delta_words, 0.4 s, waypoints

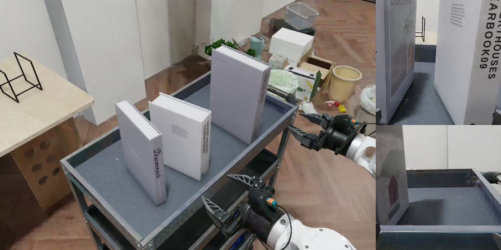R 328 607 691, -74 6 67, 67 4 74, 78. L 71 576 419, -64 15 75, 75 -7 66, 78. Camera 678, 0 67 74, 100 0 0

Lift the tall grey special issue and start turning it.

L right 72 up 114 away 96 tipnear 15 cw 15 tipright 7
